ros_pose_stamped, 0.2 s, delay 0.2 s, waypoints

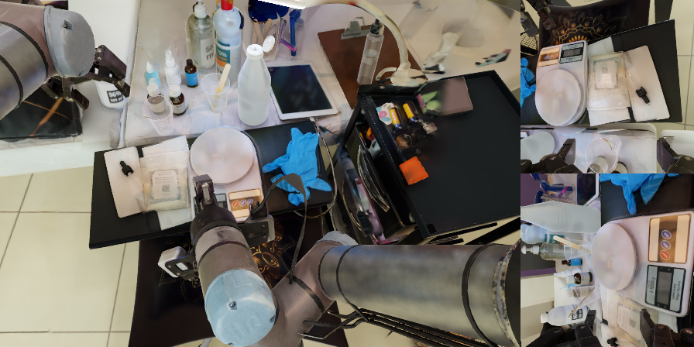R 374 58 144, 79 21 -58, -58 -6 -81, 51. L 559 230 213, 0 -34 -94, 1 94 -34, 87. Camera 73 -1 752, 49 -8 -87, -9 -100 4
right_pose: {position: {x: 0.3743, y: 0.0575, z: 0.1444}, orientation: {x: -0.678, y: 0.574, z: -0.264, w: 0.377}}
right_gripper: {position: 0.0505}
left_pose: {position: {x: 0.5594, y: 0.2297, z: 0.2129}, orientation: {x: 0.003, y: 0.985, z: -0.171, w: 0.001}}
left_gripper: {position: 0.0874}

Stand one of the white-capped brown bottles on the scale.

right_pose: {position: {x: 0.3801, y: -0.0344, z: 0.2094}, orientation: {x: -0.697, y: 0.604, z: -0.222, w: 0.316}}
right_gripper: {position: 0.0656}
left_pose: {position: {x: 0.5595, y: 0.2297, z: 0.2123}, orientation: {x: 0.002, y: 0.985, z: -0.173, w: -0.001}}
left_gripper: {position: 0.0873}
